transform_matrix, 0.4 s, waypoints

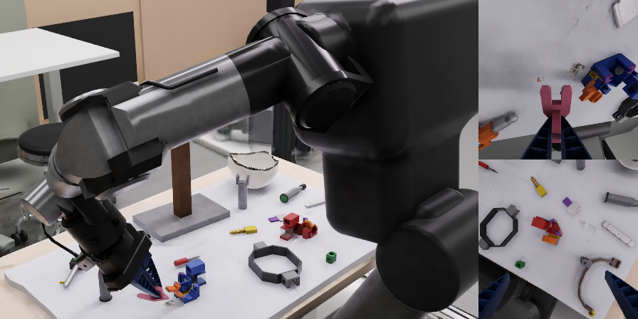R 257 -257 224, 20 33 -92, 43 -88 -22, 101. L 268 271 68, -22 -45 -87, 40 -85 34, 8. Camera -554 884 768, 65 -65 -40, -71 -70 0
right matrix: 0.881 0.430 0.198 0.257 0.355 -0.876 0.327 -0.257 0.314 -0.218 -0.924 0.224; gripper: 0.101
left matrix: 0.889 0.402 -0.219 0.268 0.275 -0.851 -0.447 0.271 -0.366 0.337 -0.867 0.068; gripper: 0.008

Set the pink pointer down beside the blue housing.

right matrix: 0.881 0.429 0.198 0.257 0.353 -0.876 0.328 -0.257 0.314 -0.219 -0.924 0.224
left matrix: 0.890 0.456 0.023 0.265 0.317 -0.581 -0.750 0.237 -0.328 0.674 -0.662 0.099; gripper: 0.000
